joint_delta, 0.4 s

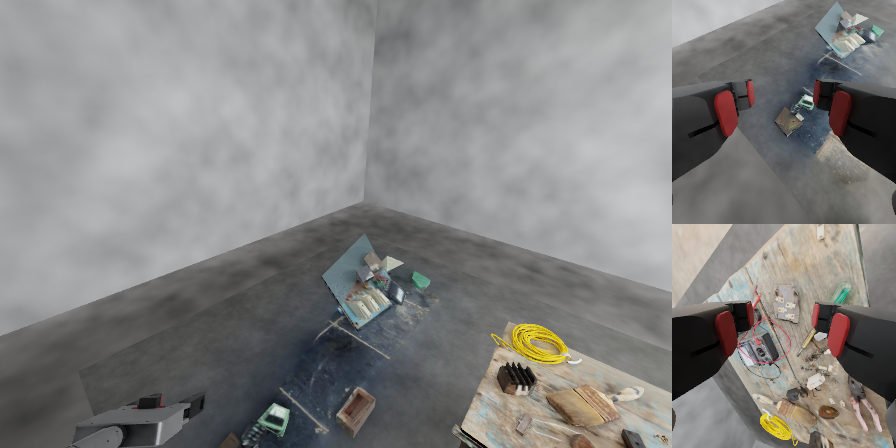R joints 120 -54 127 87 -2 -111 -71, 286 -946 112, 14 -36 -92, -34 86 -38, 106. L joints -82 -95 102 -102 20 50 -19, 702 437 -8, 74 4 -67, 2 -100 -3, 106. Torso joints 542. Base. Camera 121 1 824, 92 -2 -40, 0 -100 3

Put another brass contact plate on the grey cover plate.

R484494481519502513522500 B500500500
